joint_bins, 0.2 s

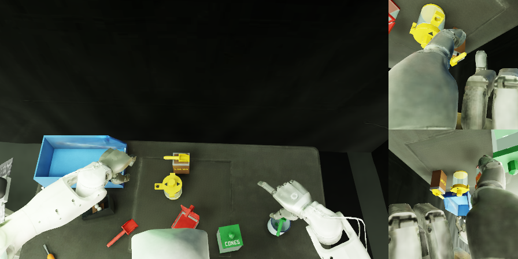R joints 102 -100 -14 119 -119 0 18, 381 -305 239, 29 20 -94, -89 -30 -34, 95, tips -67 -41 197, -71 -154 195, -28 -80 96, -7 -84 89, 10 -90 78. L joints 101 -61 -21 104 -93 5 -15, 493 191 192, 14 -11 -98, 98 -14 16, 28, tips -43 76 194, -42 112 194, -26 77 97, -6 78 93, 13 85 83. Camera 68 -38 1311, 47 0 -88, 1 -100 1

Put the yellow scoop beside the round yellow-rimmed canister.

128 128 128 128 128 128 128 255 128 128 128 128 128 128 128 128 128 128 128 128 128 128 128 121 172 135 95 153 136 110 74 128 128 128 128 128 128 128 128 128 128 128 128 128 128 128
